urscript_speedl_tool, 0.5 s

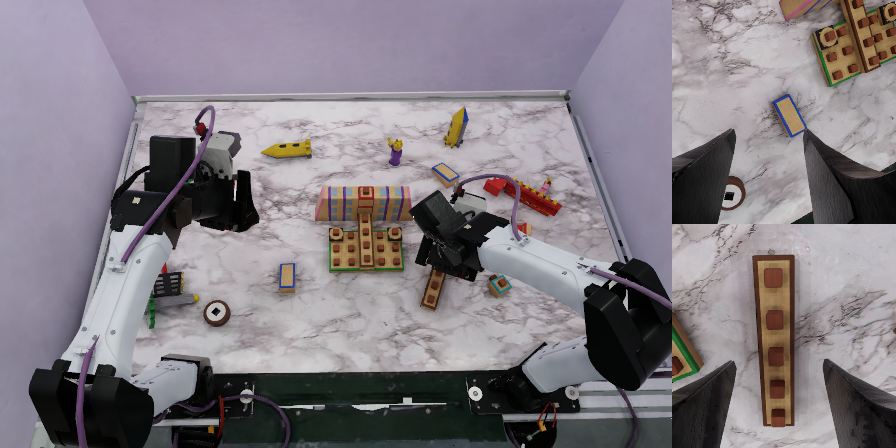R 225 888 417, 18 87 47, 94 0 -35, 64. L -164 736 443, 43 70 57, 90 -26 -36, 49. Camera 944, 0 87 50, 100 0 0

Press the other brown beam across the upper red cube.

speedl(in_tool([-0.015, 0.001, 0.025, 0.00, 0.00, 0.00]), a=5) # right
rq_move(61) # right
speedl(in_tool([0.000, 0.000, 0.000, 0.00, 0.00, 0.00]), a=5) # left
rq_move(108) # left
